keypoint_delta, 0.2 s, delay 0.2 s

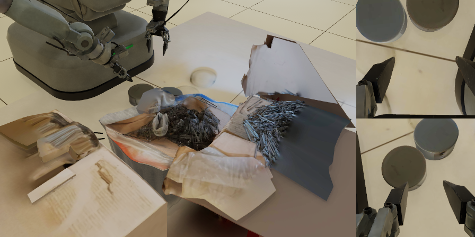R -202 737 1145, 44 81 39, 56 9 -83, 45. L -96 728 1341, -10 96 -27, -91 2 41, 74. Camera 927, 0 64 77, 100 -1 0

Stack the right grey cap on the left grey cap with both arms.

R502547505471500514500496523 L487546502495494492480498492
